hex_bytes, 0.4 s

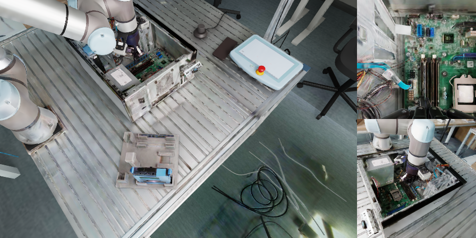R -188 657 634, 1 100 0, 68 0 -74, 3. Camera 728, 0 89 45, 100 0 0

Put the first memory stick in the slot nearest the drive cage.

7F88067F0800800800FF0
